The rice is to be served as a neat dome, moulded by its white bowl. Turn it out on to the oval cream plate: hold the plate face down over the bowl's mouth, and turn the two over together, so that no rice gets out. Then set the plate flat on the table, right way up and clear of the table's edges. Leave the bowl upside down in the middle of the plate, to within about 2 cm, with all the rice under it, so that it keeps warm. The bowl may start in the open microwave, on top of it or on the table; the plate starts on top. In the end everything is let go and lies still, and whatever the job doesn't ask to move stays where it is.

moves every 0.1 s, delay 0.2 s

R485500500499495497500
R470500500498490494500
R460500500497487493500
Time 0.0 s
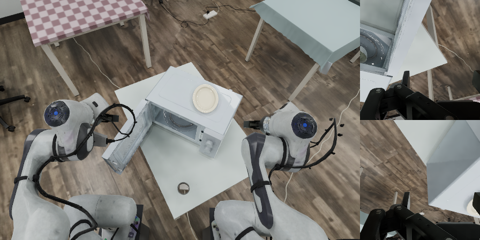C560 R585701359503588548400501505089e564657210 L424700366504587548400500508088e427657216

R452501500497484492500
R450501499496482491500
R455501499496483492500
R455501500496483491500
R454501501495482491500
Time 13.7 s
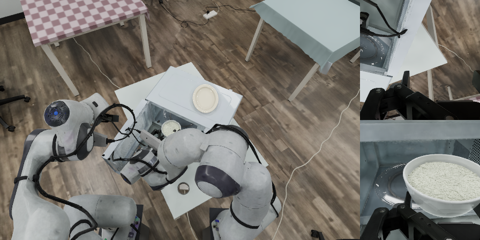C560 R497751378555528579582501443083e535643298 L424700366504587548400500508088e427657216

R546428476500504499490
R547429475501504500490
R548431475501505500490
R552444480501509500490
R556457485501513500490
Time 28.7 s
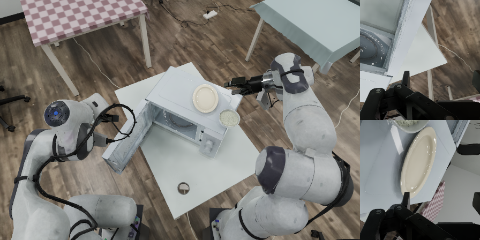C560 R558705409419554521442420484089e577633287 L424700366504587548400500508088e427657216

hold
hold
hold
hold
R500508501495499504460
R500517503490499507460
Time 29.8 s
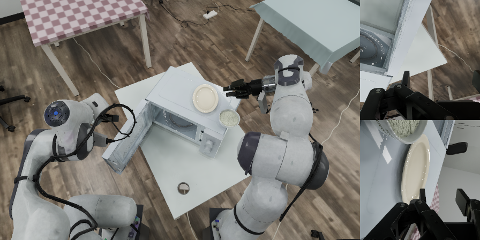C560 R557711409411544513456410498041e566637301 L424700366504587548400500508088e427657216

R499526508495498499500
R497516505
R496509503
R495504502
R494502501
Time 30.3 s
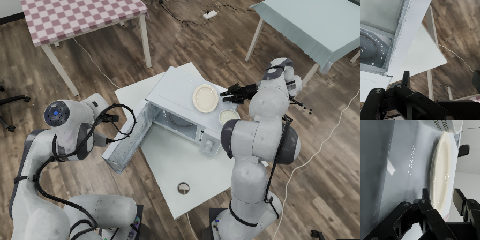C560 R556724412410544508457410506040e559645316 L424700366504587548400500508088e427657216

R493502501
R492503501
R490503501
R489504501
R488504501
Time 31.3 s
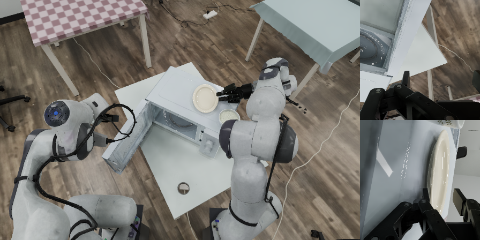C560 R551724413410542507458409505040e558645316 L424700366504587548400500508088e427657216

R491506498
R491506498
R492506498
R492506497500501497500
R493506497500501497500
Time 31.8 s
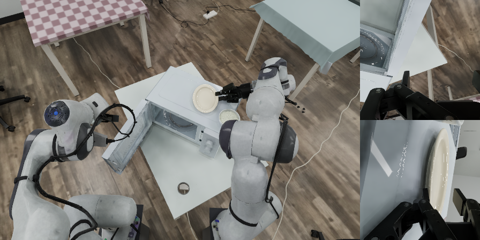C560 R550724413410542506458409504040e558645316 L424700366504587548400500508088e427657216

R493506497500502497500
R493506497500502497500
R493506497500502497500
R494506496
R495505495
R497505495
R498505494
R499505494
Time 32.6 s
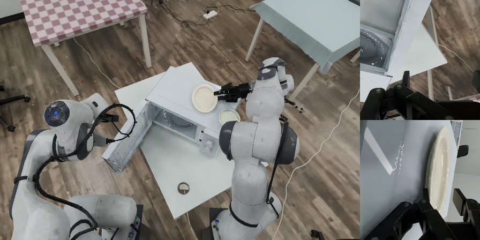C560 R549724414410543508457410504040e558644314 L424700366504587548400500508088e427657216

R499505494
R499505494
R499505494
R499505494
R499505494
R499505494
R499502494499500499460
R499500494499500499460
R499500494499500499461
R500496496500499499475
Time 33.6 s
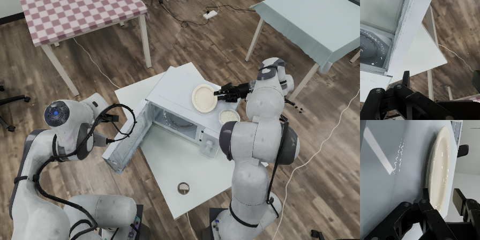C560 R548725414410543508457410505025e558644314 L424700366504587548400500508088e427657216

R500495496500499499490
R501494497500499499495
R501484497498499499495
R501474497497499499495
R502463497490500500495
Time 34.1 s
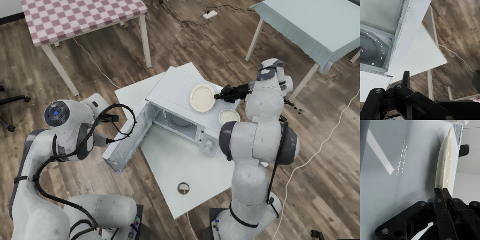C560 R548726413410543508457410505006e558644314 L424700366504587548400500508088e427657216

R504453498485500500495
R506452497480501501495
R508456495476501502495
R510464494474501502495
R513471494473501502495
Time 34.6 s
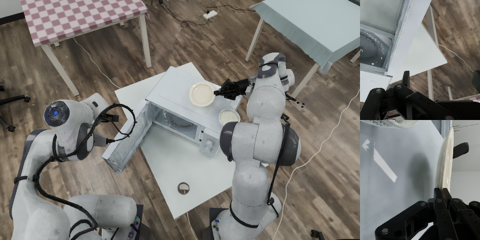C560 R547717414410543504459411521006e558643313 L424700366504587548400500508088e427657216

R514478495473501502495
R513484497473501501495e509512520
R512486498473501502495
R511486498472501502495
R511485497472501503495
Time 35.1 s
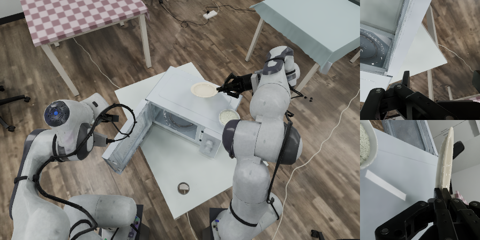C560 R549708411407536495467423555006e561645316 L424700366504587548400500508088e427657216

R511484497473502504495
R511483498473503505495
R511482498474503506495
R512481496474503506495
R513481495474503507495
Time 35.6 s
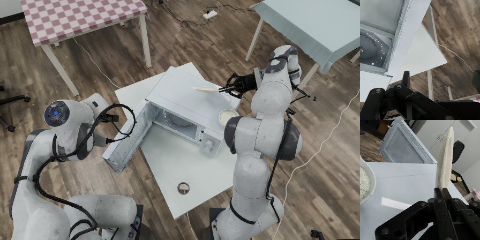C560 R551705408405527488474445580006e563647320 L424700366504587548400500508088e427657216

R514480493474504507495
R515480491474504508495
R516480488474505508495
R517479485474505509495e514497496
R517479483474506510495
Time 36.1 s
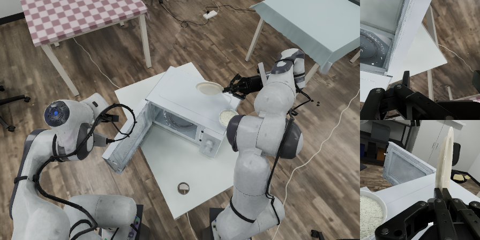C560 R554702405402516487483474595006e566649321 L424700366504587548400500508088e427657216

R517477481474506511495
R517474479474507512495
R516472478475507512495
R516472477475507512495
R516472476475507513495
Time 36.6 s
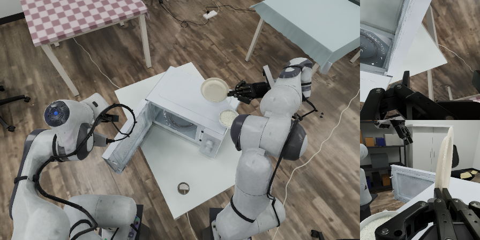C560 R559701399401504491491507599006e569648320 L424700366504587548400500508088e427657216

R517474476475507513495
R517476476475507513495
R517479476475507513495
R516480477476507514495
R517483477476507514495
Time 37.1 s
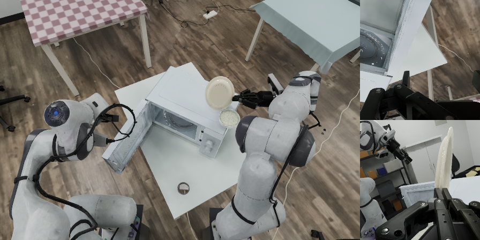C560 R563699391400491500496538592006e571645316 L424700366504587548400500508088e427657216

R517484476476506514495
R518486476476506514495e516487475
R518487477476506514495e516487474
R518488477476506514495
R517489477476506514495
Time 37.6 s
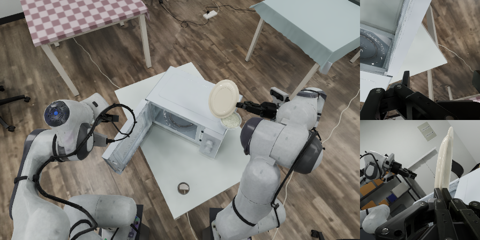C560 R568701384403480512495566575006e573642311 L424700366504587548400500508088e427657216

R516491478476506514495
R515493479477506513495
R515495481477506513495
R514496482477506513495
R513499484477506514495
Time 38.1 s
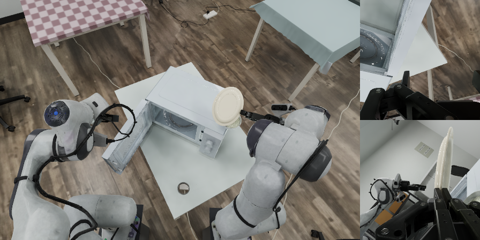C560 R571704377407472524489584553006e576640307 L424700366504587548400500508088e427657216

R512501486479505514495
R510497491485505511495
R510497495489504509495e508496490
R510496499492504508495
R510495500494503507495
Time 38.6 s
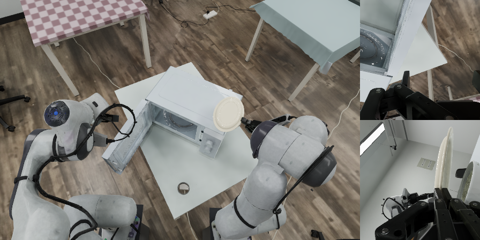C560 R572710371412469537478594526006e578639305 L424700366504587548400500508088e427657216

R510496501495503506495
R509498502495503506495
R509499503495503505495
R510501503495503505495
R510501504496503505495
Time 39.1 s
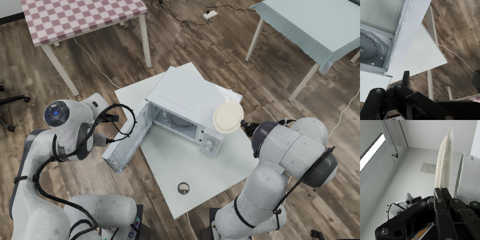C560 R572713370414468541473595519006e578639305 L424700366504587548400500508088e427657216

R511499504498503504495
R510497504499503504495
R509495504500502503495
R509494504500502503495
R509494505500502503495
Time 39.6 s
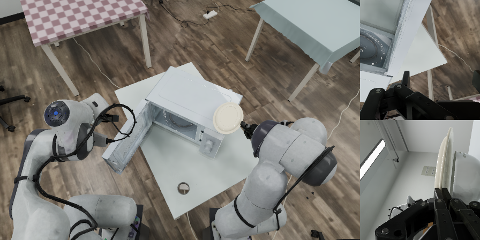C560 R573714369416468543472595515006e578639306 L424700366504587548400500508088e427657216

R509494505501502503495
R508494503501502502495
R506494501
R504495501
R502496501
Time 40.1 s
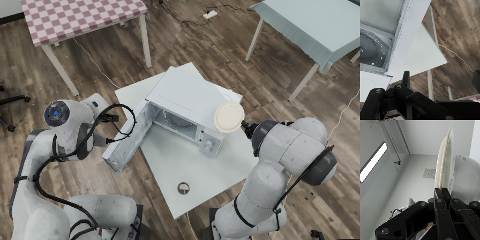C560 R574714370417466545470594516006e579640306 L424700366504587548400500508088e427657216

R501497501
hold
hold
hold
hold
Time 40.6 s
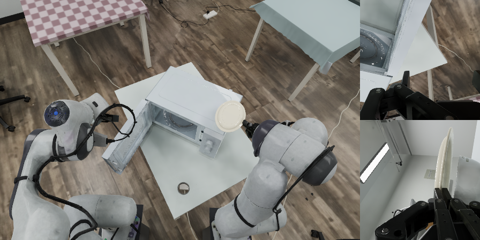C560 R575713371417466545470594517006e579640306 L424700366504587548400500508088e427657216

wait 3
R500504499499497499495
R501507499498496498495
R502510498498495497495
R501512497498494497495
R501514496498493497495
R500513495498493497495
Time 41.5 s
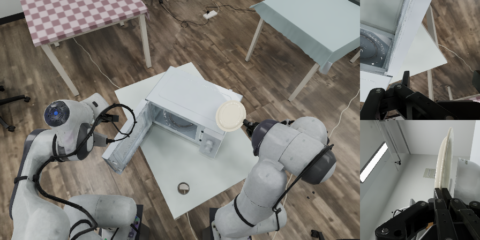C560 R576713372416467544471594515006e579641308 L424700366504587548400500508088e427657216

R499512494499494497495
R499511493500496498495
R499508492500497499495
R499506492501497499495
R499505492501497499495
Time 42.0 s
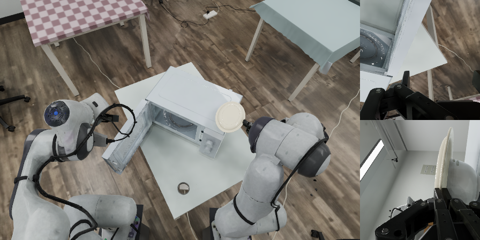C560 R576716372414469542472595512006e578643311 L424700366504587548400500508088e427657216

R499504492501497498495
R499504492501497498495
R499504492501497498495
R499504494
R499503496
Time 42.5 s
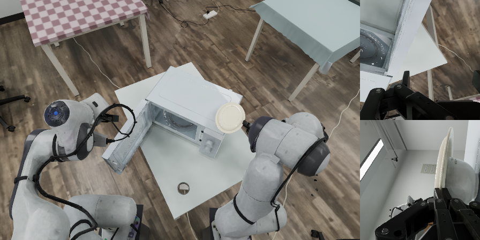C560 R576717371414470541472595511006e578643312 L424700366504587548400500508088e427657216

R499502498
hold
hold
hold
hold
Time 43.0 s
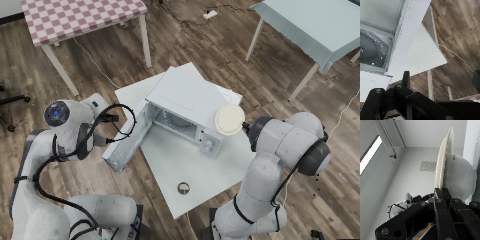C560 R576717370413470539473595512006e579643312 L424700366504587548400500508088e427657216

hold
R498500501
R496501502
R496501502
R497501502
R498501502
R498501502
R499501502
R499501502
R499501502
R499501502
R499500502
R499500502
R499500502
R499500502
R499500502
R499501502500501500540
R499501502500501500540
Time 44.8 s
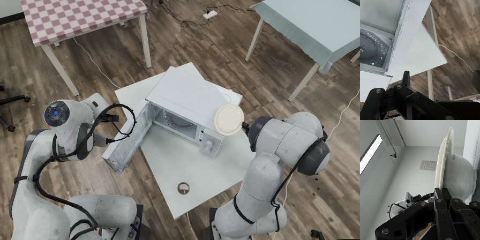C560 R575718370413470539472595512006e578643313 L424700366504587548400500508088e427657216

R498504502498503495540
R497507502495504490540
R497507501494505486540
R496502498493505485540
R493497495493505486533
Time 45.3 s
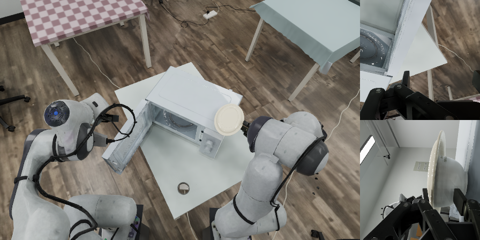C560 R575722373411480542482598509053e578641308 L424700366504587548400500508088e427657216

R491494493493504488521
R486490493495504493509
R482487495497502497500
R481488495
R481493496
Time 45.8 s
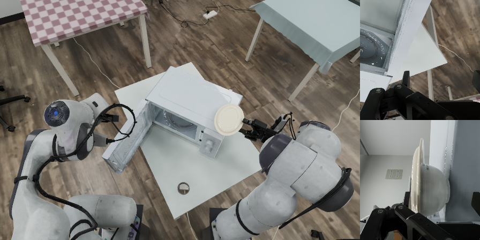C560 R573725375412499548500600501086e580634289 L424700366504587548400500508088e427657216

R483498497
R488500498
R491499499
R492498501
R493497502
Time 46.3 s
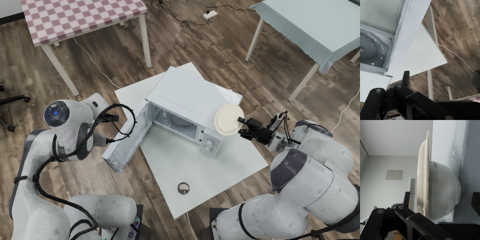C560 R567723375412499547500600501086e583633279 L424700366504587548400500508088e427657216

R492496503
R492495504
R494495503
R496494502
R499494501
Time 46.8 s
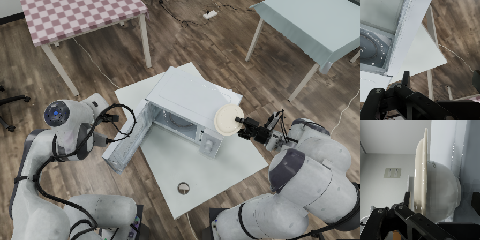C560 R564724376411501546501600500086e583633279 L424700366504587548400500508088e427657216

R500494500
R500494500
R500494500
R500493500
R500494500
R500496499
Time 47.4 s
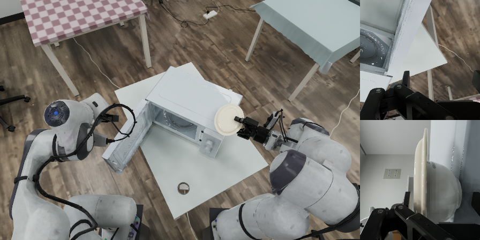C560 R564724377412501547500600500086e583633278 L424700366504587548400500508088e427657216

hold
hold
R502502500
R502502500
R502502500
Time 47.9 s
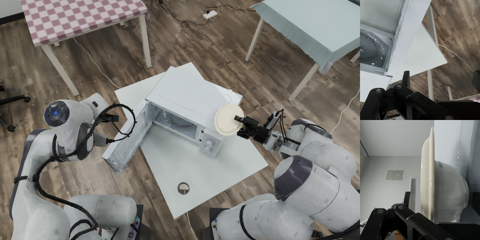C560 R563722377412499548499600500086e585633275 L424700366504587548400500508088e427657216

R501502500
R501502500
R500502500
R500502500
R500502500
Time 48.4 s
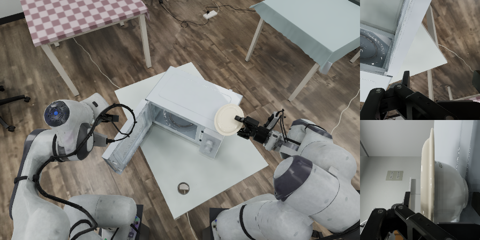C560 R564722377412499548499600500086e585633275 L424700366504587548400500508088e427657216

R501502500500500499460
R501502500500500499460
R501502500500500499460
R500501500500500499460
R499496500500499500460
R499493500500499500460
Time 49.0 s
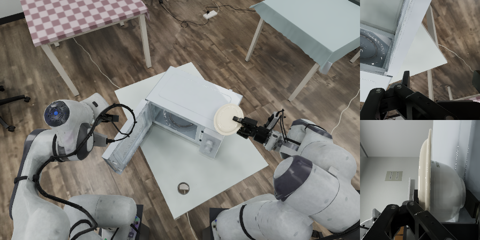C560 R564722377412500548500600500065e585633274 L424700366504587548400500508088e427657216

R499483500503500498460
R499472500505500497490
R500456499512500494490
R500440497519499493490
R501428494525499493490
